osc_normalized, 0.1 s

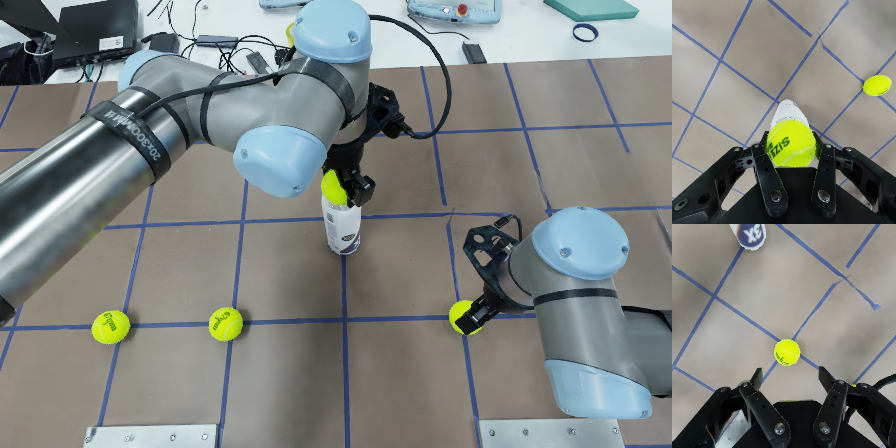R 307 -246 136, 0 0 -100, 59 -81 0, 87. L 497 -4 236, 0 0 -100, -81 -59 0, 65. Camera 178 -12 791, 41 3 -91, -2 -100 -4

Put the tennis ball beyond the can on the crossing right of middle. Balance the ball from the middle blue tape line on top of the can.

[0.000, 0.000, 0.000, 0.000, 0.000, 0.000, -0.99, 0.000, 0.000, 0.000, 0.000, 0.000, 0.000, 0.43]
